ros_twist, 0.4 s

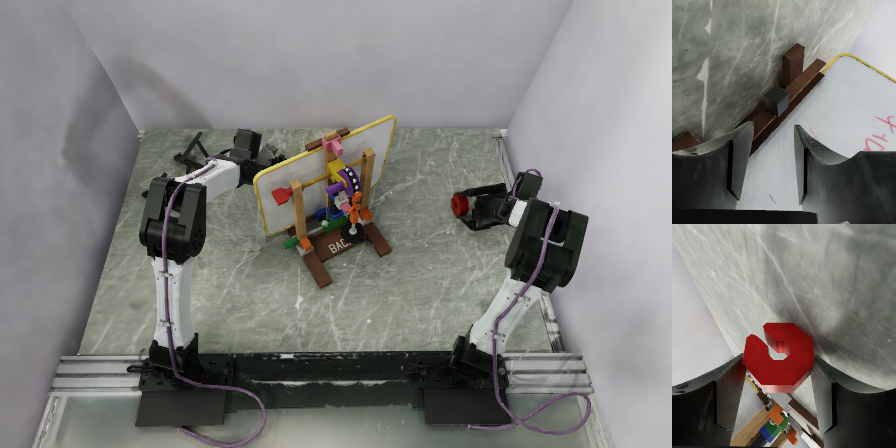R 435 -376 37, 67 23 -71, -70 -12 -70, 60. L 449 58 75, 24 -76 -61, 32 -53 79, 39. Camera -180 -11 963, 51 -2 -86, -1 -100 1

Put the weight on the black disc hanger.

right_twist: {linear: {x: -0.003, y: 0.032, z: 0.121}, angular: {x: -0.12, y: -0.23, z: 0.19}}
right_gripper: {position: 0.019}
left_twist: {linear: {x: 0.000, y: 0.000, z: 0.000}, angular: {x: 0.00, y: 0.00, z: 0.00}}
left_gripper: {position: 0.040}
